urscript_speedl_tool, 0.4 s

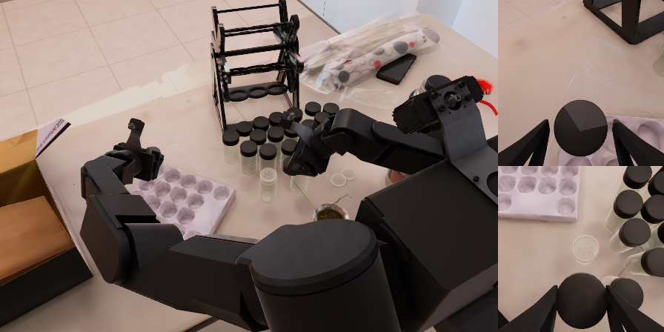R 96 732 636, -54 82 19, 34 1 94, 43. L -251 804 725, 26 57 78, 95 0 -33, 57. Camera 897, 0 76 65, 100 0 0

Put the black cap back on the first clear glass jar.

speedl(in_tool([0.084, 0.009, 0.064, 0.07, -0.03, -0.10]), a=5) # right
rq_move(168) # right
speedl(in_tool([0.000, 0.000, 0.000, 0.00, 0.00, 0.00]), a=5) # left
rq_move(108) # left
